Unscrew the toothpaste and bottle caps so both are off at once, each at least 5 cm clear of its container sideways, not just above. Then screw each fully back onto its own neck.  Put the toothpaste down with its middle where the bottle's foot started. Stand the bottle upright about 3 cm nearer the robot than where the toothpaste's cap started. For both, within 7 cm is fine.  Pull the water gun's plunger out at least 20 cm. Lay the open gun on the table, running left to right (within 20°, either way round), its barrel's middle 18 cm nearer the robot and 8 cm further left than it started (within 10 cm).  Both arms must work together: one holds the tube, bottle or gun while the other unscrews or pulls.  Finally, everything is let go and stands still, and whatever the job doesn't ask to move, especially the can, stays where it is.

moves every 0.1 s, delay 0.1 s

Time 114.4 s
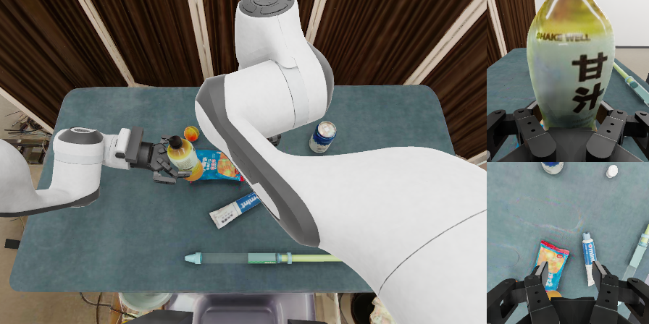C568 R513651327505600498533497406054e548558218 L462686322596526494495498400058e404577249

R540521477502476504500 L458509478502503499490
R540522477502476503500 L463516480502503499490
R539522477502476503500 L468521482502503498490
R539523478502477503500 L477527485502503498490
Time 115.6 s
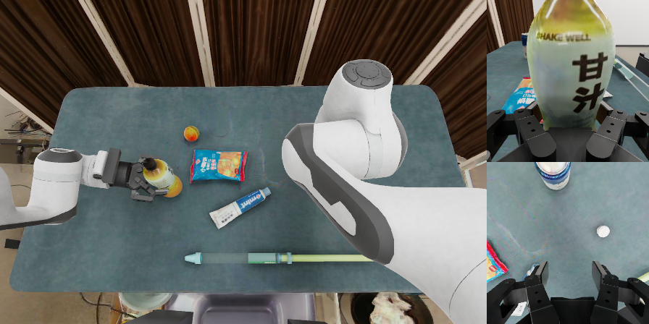C568 R549672317503600498586496449054e556556212 L446698313597525495495499400058e396583250

R533527481502477503500 L496512500502503500490
R532530482502477503500 L497512500502503500490
R531531483502477503500 L497512500502503500490
R520525487502483503500 L498511500
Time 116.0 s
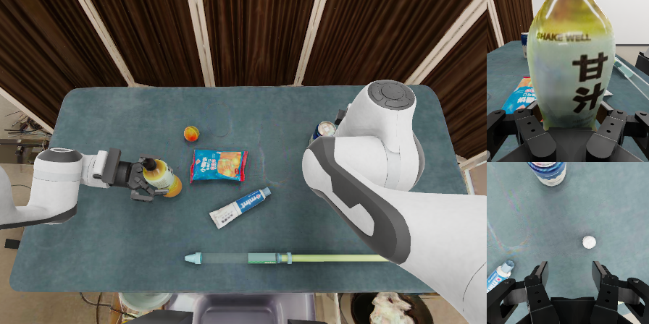C568 R560680313502600498595497470054e557556212 L445699314597526494494499400058e396583251

R517525489502485502500 L499508501
R513523491502486502500 L500505501
R512523492502486502500 L500505501
R509519492502490502500 L500505501
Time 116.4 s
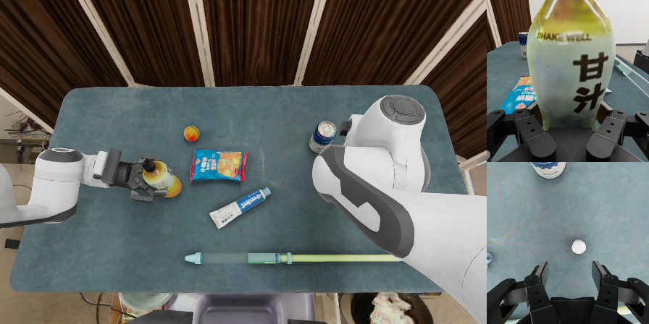C568 R566686311502600498599498485054e558557215 L445700313597525493492500400057e395585252

R508517493502492502500 L500505501
R506516493502493502500 L500505501
R505515494502493502500 L500505501
R505514494502494502500 L500504501
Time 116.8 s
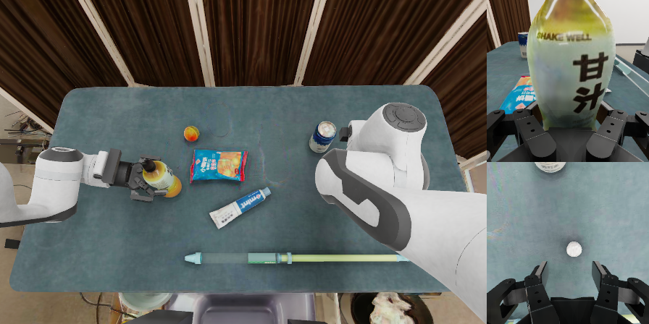C568 R568690310501600498600499493054e558558217 L445700313597525492492500400057e395585252

R505513494502495502500 L500504501
R504510494503496502500 L500504501
R503510494503497501500 L500504501
R502511494502497501500 L500504501
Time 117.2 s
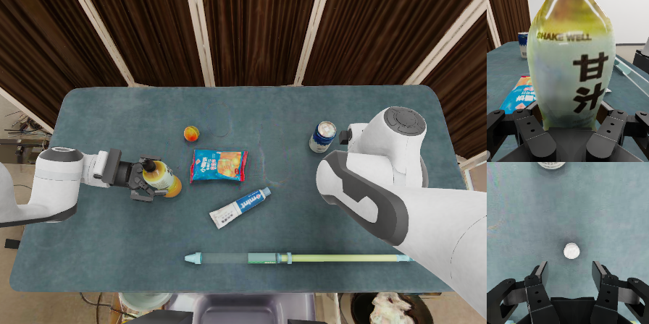C568 R570693310501600498600499498054e558558219 L445700313597525492492501400057e395585252

R502510494502497501500 L500504501
R501508494502497501500 L500504501
R501506495502498502500 L500504501
R501504495502499502500 L500504501
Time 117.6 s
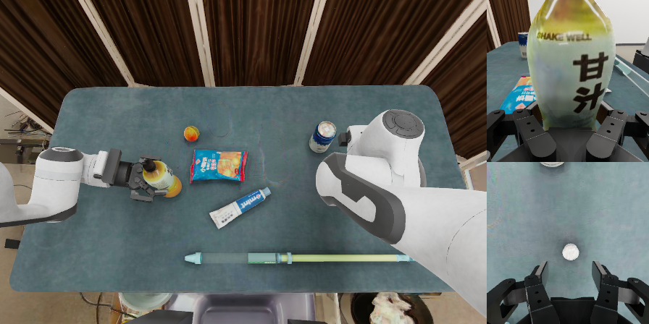C568 R570695310501600498600499500054e558559220 L445700314597525492492501400057e395585252

R501504495502499502500 L500504501
R501503495 L500504501
R500503495 L500504501
R498502496 L500504501
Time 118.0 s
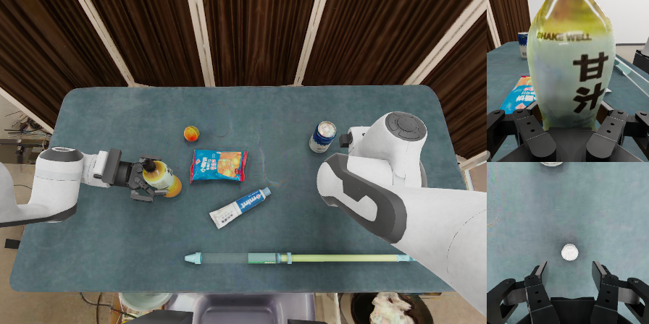C568 R571696309500600499600500500054e559559221 L445700314597525492492501400057e395585252

R497500497 L500504501
R497498499 L500504501
R498497499 L500504501
R499497500 L500504501
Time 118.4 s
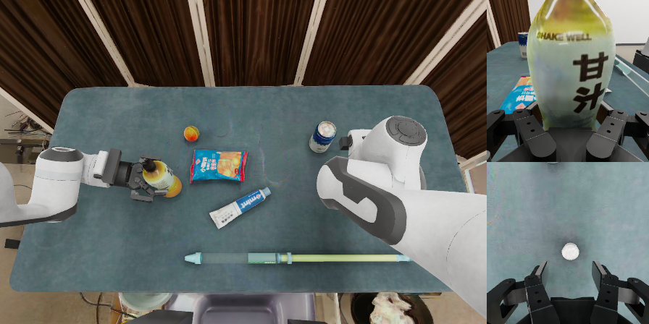C568 R570697309500600499600500501054e559559220 L445700314597525492492501400057e395585252

R500497499 L500504501
R500498499 L500504501
L500504501
L500504501
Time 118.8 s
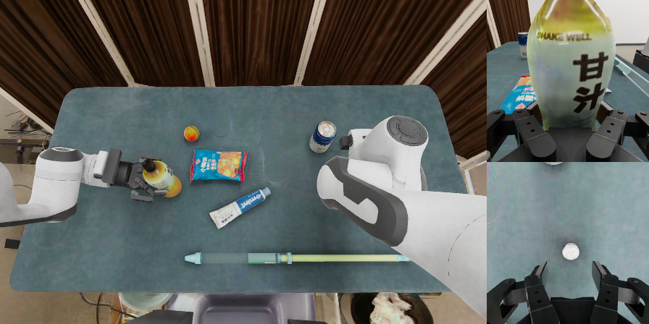C568 R570696309499600500600501501054e559558220 L445700314597525492492501400057e395585252

L500504501
L500504501
L500504501
L500503500500499500528
L500502500500499500528
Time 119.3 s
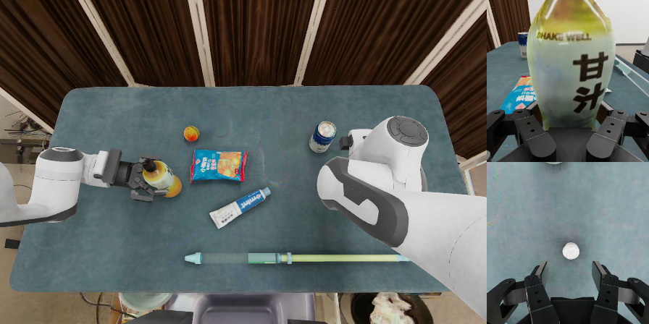C568 R570696308499600500600501501054e559558220 L445700314597525492492501400057e395585252

L500502500500499500528
L499501500500499500519
L499501499499499501510
hold
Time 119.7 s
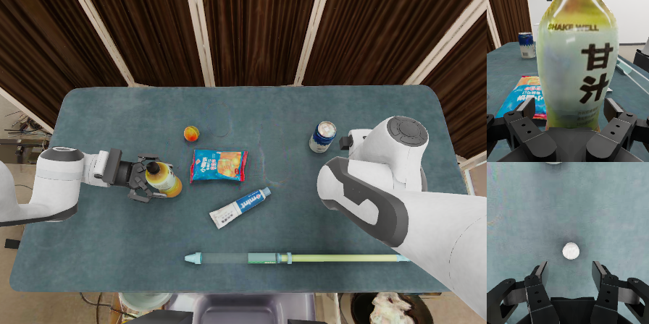C568 R570696308499600500600501501054e559558220 L445701314597525492492501400085e395585252

L495498498
L492497498
L482494499
L474491500
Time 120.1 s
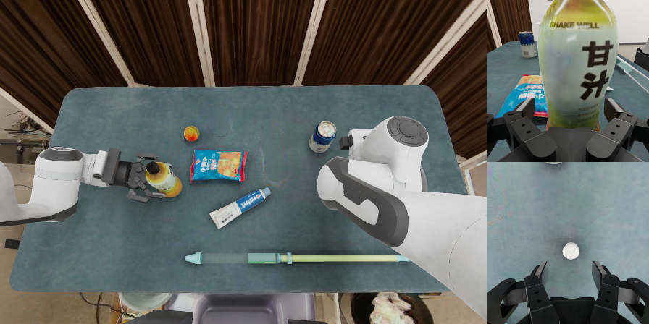C568 R570696308499600500600501501054e559558220 L444701314596525493492501400085e394586252

L466483500
L460477500
L463464500
L469453500
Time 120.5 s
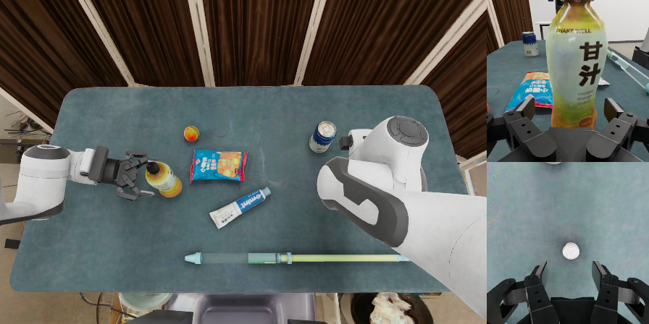C568 R570696308499600500600501501054e559558220 L435698316596526493492503400085e393585251

L481438501497500500473
L491428501497500501473
L503423502497500501477
L512421504497500502488
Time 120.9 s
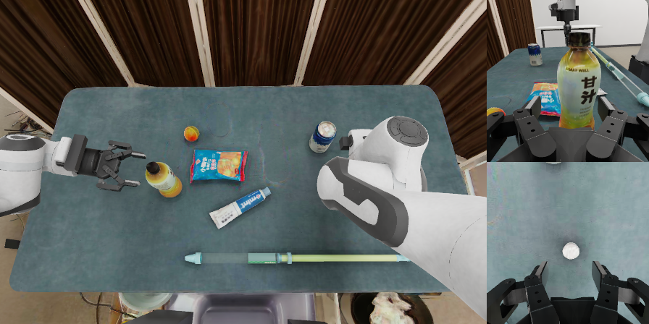C568 R570696308499600500600501501054e559558220 L428684318597524493492503400066e394581247

L522425508497499501500
L530430511497498500500
L537442513497497500500
L541451513497497500500
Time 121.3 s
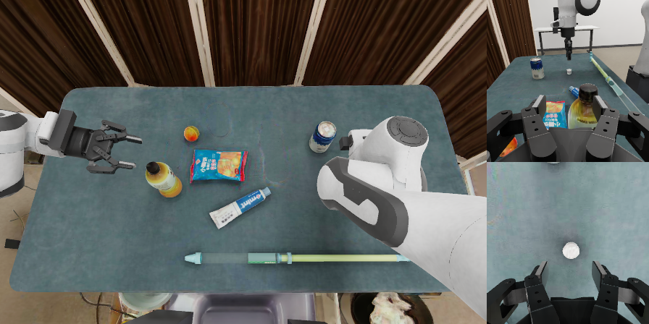C568 R570696308499600499600501501054e559558220 L432663322596526491490503401058e401572241

L544463512497497500500
L545471511497497500500
L546480511496496500500
L546486511496496500500
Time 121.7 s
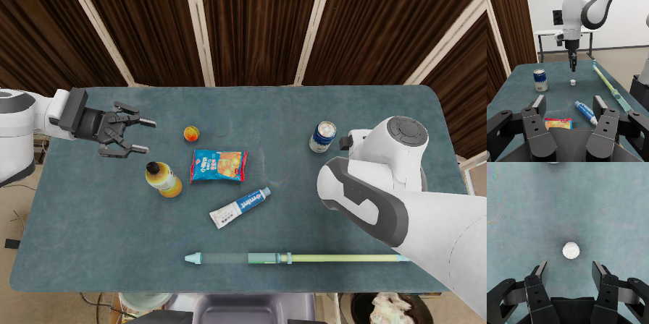C568 R570696308499600499600501501054e559558220 L445653327596525490488504401058e407569240

L547492510496495501500
L547496509497495502500
L548501507496493506500
L548504505495492509500
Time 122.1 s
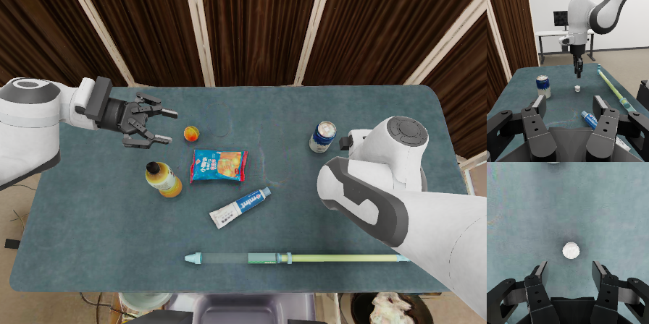C568 R570696308499600499600501501054e559558220 L458651333596525490489503401058e412568241

L547508501494490515500
L546510498494488519500
L544513494493486523500
L543514491493485525500
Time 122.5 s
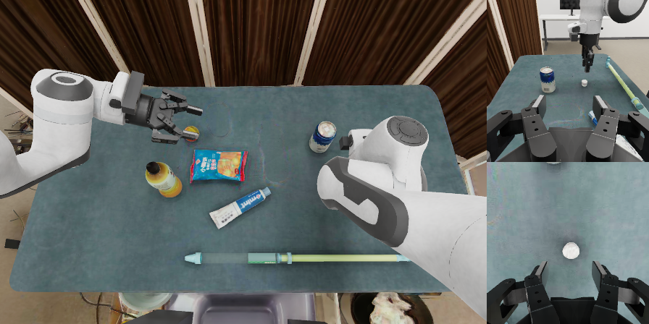C568 R570696308499600499600501501054e559558220 L473655337593537494494499400058e418566240

L540518487493485526500
L537521484493485526500
L532526479493485526500
L527529476493486527500
